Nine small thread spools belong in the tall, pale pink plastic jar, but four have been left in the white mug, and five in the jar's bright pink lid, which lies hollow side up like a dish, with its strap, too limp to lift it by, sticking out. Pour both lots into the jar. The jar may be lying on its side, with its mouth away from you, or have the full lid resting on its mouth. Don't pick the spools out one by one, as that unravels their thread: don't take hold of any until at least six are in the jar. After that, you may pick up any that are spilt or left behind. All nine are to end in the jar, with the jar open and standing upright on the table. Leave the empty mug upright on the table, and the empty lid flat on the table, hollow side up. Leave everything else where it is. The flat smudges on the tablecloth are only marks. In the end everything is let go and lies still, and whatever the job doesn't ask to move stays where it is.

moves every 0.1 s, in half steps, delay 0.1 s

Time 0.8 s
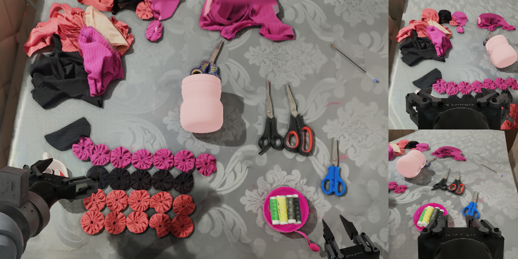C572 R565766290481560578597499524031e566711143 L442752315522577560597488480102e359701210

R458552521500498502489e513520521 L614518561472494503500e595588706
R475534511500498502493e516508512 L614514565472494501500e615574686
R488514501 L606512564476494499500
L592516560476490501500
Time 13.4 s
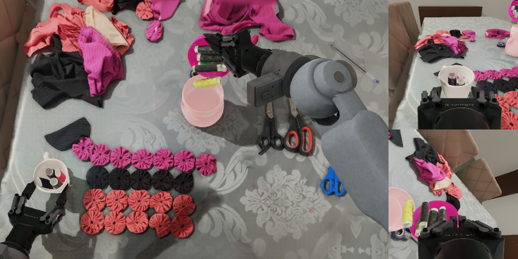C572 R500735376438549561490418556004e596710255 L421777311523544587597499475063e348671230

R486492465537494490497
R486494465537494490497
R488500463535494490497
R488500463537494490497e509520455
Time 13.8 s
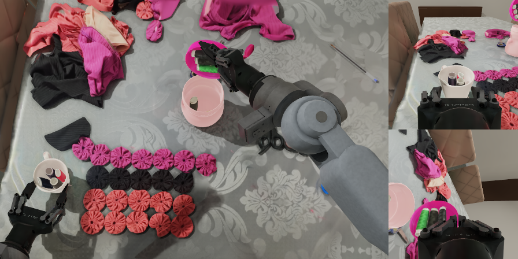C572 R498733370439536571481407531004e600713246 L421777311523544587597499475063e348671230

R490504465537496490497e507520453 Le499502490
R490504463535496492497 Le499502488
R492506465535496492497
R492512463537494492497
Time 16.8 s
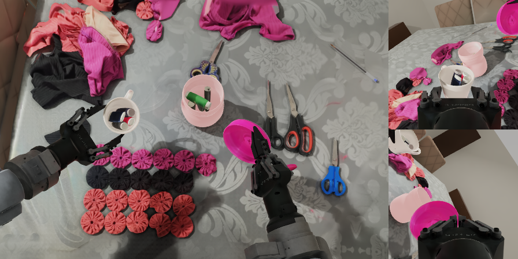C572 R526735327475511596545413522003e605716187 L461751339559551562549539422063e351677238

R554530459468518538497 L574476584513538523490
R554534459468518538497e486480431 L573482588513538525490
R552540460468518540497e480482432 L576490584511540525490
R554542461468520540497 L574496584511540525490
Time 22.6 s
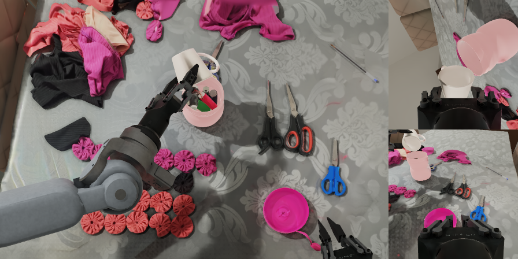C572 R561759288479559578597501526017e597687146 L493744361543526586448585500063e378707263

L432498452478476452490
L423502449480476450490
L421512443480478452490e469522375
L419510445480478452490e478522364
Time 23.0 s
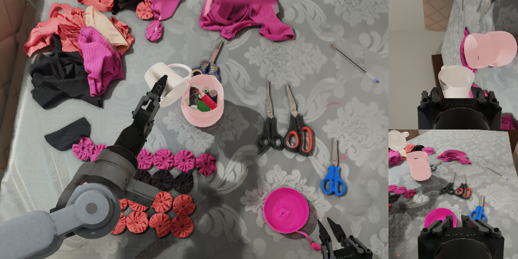C572 R561759288479559578597501526017e597687146 L480744351537526589482596479063e372714242

L421510445478476450490
L423508447480476452490
L427512448480478454490e495496376
L428516450480478454490e505496373
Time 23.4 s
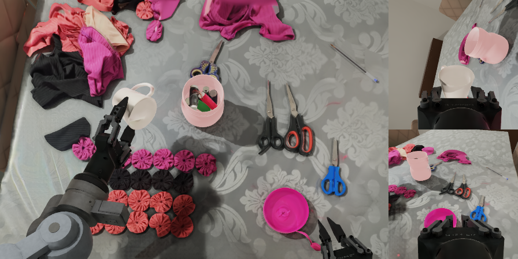C572 R561759288479559578597501526017e597687146 L464747340531528591521591464063e368715218

L426518452480476452490
L428520454480476452490
L432522456480476452490
L432524456480476452490
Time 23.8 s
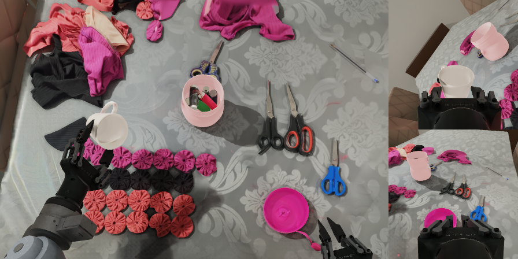C572 R561759288479559578597501526017e597687146 L450753330527532591556571458063e370712195

L433526458480476454490
L433528458480476454490e528474412
L435528457480478454490e533474418
L430530456480476454490
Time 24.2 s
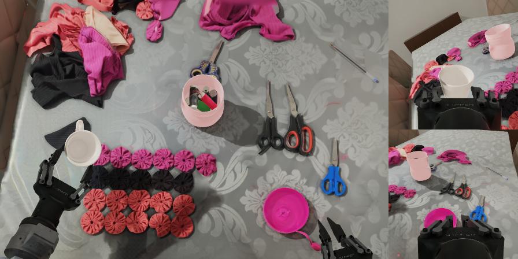C572 R561759288479559578597501526017e597687146 L437759321524537590583540461063e374707177

L431534460481476456490
L437540463483480458490
L451552474489486471490
L461566480490488483490
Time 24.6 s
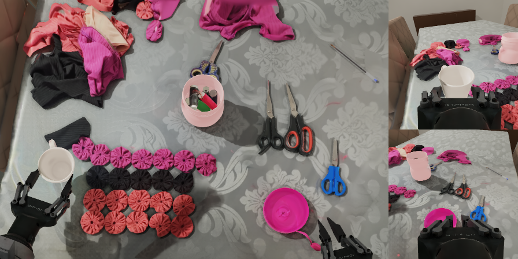C572 R561759288479559578597501526017e597687146 L425766313523542588596507471063e379703166

L478558488495494491490
L492542497497498494490
L498522500
L500506500
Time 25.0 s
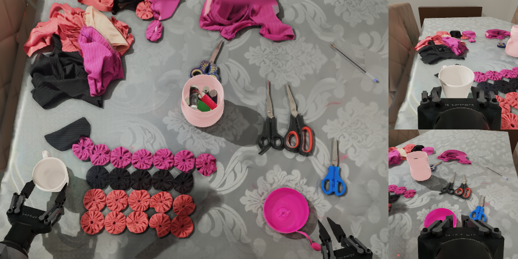C572 R561759288479559578597501526017e597687146 L421776311522544587597500475063e381704165

hold
hold
L502500500502500500532
L500500500500500500532
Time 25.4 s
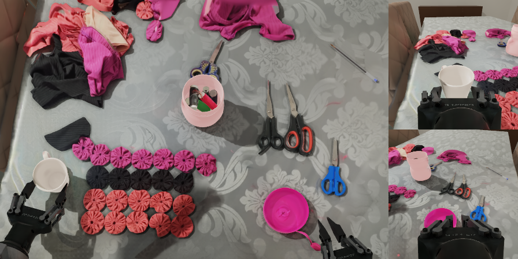C572 R561759288479559578597501526017e597687146 L421777311523544587597500475064e381705165

L500502496500500500529
L497498494500500500511
L493486475
L489474457
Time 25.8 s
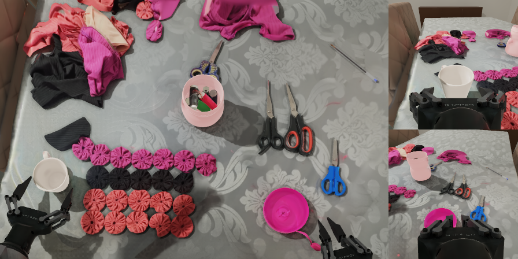C572 R561759288479559578597501526017e597687146 L420776310523544587597500475094e381703164

L485458437
L481446426
L483438427
L484434433
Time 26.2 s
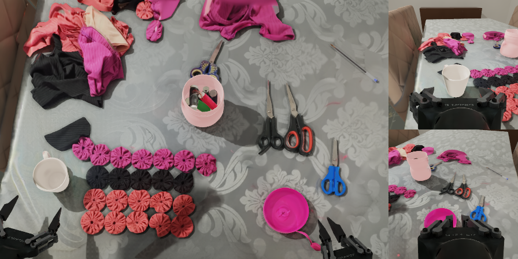C572 R561759288479559578597501526017e597687146 L417768297522544587597500475094e382689155

L492456465
L499484490
hold
hold
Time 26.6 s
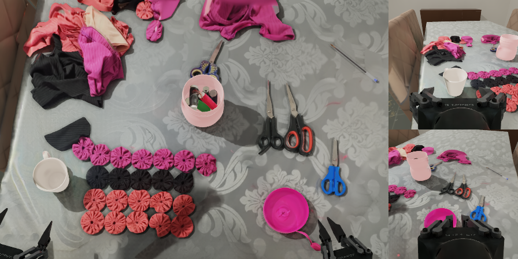C572 R561759288479559578597501526017e597687146 L416761291523544587597500475094e383679149

hold
hold
hold
hold
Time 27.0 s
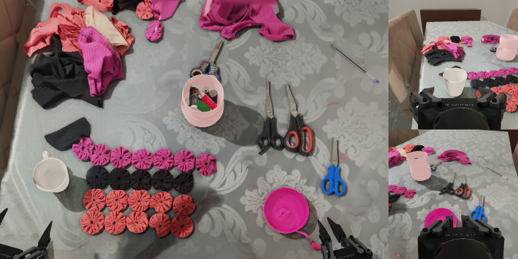C572 R561759289479559578597501526017e597687146 L416761291523544587597500475094e383679149

hold
hold
hold
hold
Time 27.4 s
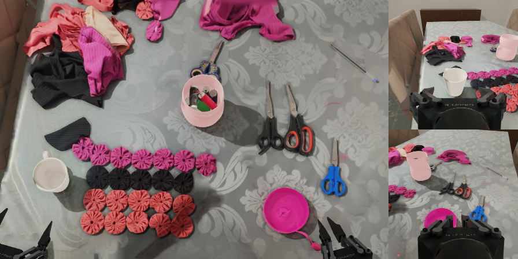C572 R561759289479559578597501526017e597687146 L416761291523544587597500475094e383679149

hold
hold
hold
hold
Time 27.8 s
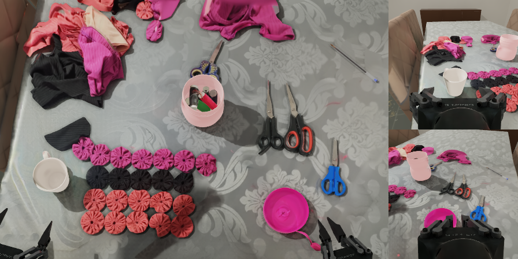C572 R561759289479559578597501526017e597687146 L416761291523544587597500475094e383679149

done
